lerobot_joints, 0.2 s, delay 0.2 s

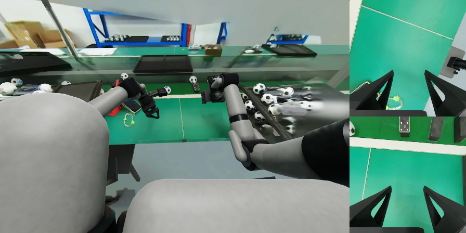R joints -18 -3 -3 -99 5 84 2, 642 -141 85, 54 6 -84, 12 -99 1, 74. L joints -30 47 -31 -113 -4 54 -66, 543 166 83, 14 -35 -93, -93 -38 0, 74. Torso joints 552. Base. Camera 65 60 541, 70 0 -72, 0 -100 0
{"right_j1.pos": -17.9, "right_j2.pos": -3.0, "right_j3.pos": -2.8, "right_j4.pos": -99.0, "right_j5.pos": 5.4, "right_j6.pos": 83.5, "right_j7.pos": 1.9, "right_grip.pos": 82, "left_j1.pos": -30.2, "left_j2.pos": 47.4, "left_j3.pos": -30.7, "left_j4.pos": -112.5, "left_j5.pos": -3.7, "left_j6.pos": 54.1, "left_j7.pos": -65.6, "left_grip.pos": 82, "t1.pos": 551.6, "forward.pos": 0.0, "left.pos": 0.0, "turn_left.pos": 0.0}

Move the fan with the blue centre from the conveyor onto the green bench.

{"right_j1.pos": -18.0, "right_j2.pos": -3.0, "right_j3.pos": -2.8, "right_j4.pos": -99.0, "right_j5.pos": 5.4, "right_j6.pos": 83.5, "right_j7.pos": 1.9, "right_grip.pos": 82, "left_j1.pos": -30.2, "left_j2.pos": 47.4, "left_j3.pos": -30.7, "left_j4.pos": -112.5, "left_j5.pos": -3.7, "left_j6.pos": 54.1, "left_j7.pos": -65.5, "left_grip.pos": 82, "t1.pos": 551.6, "forward.pos": 19.7, "left.pos": 3.0, "turn_left.pos": 0.0}
